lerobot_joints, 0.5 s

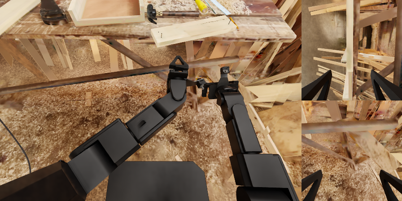R joints -5 8 0 -85 0 0 34, 598 -274 -112, 83 -10 -56, -2 -99 14, 99. L joints 21 2 -52 76 -75 -1 -44, 613 -74 7, 99 -10 0, 0 0 -100, 66. Torso joints 100. Base. Camera 214 28 412, 49 1 -87, 0 -100 -1
{"right_j1.pos": -4.6, "right_j2.pos": 8.3, "right_j3.pos": -0.4, "right_j4.pos": -85.3, "right_j5.pos": -0.4, "right_j6.pos": -0.2, "right_j7.pos": 34.3, "right_grip.pos": 99, "left_j1.pos": 20.9, "left_j2.pos": 1.9, "left_j3.pos": -51.7, "left_j4.pos": 76.5, "left_j5.pos": -74.6, "left_j6.pos": -1.1, "left_j7.pos": -44.4, "left_grip.pos": 66, "t1.pos": 100.0, "forward.pos": 0.0, "left.pos": 0.0, "turn_left.pos": 0.0}

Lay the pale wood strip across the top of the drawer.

{"right_j1.pos": -4.6, "right_j2.pos": 8.3, "right_j3.pos": -0.4, "right_j4.pos": -85.3, "right_j5.pos": -0.4, "right_j6.pos": -0.2, "right_j7.pos": 34.3, "right_grip.pos": 99, "left_j1.pos": 20.9, "left_j2.pos": 1.9, "left_j3.pos": -51.7, "left_j4.pos": 76.5, "left_j5.pos": -74.6, "left_j6.pos": -1.2, "left_j7.pos": -44.4, "left_grip.pos": 66, "t1.pos": 100.0, "forward.pos": 24.6, "left.pos": -6.0, "turn_left.pos": 0.0}
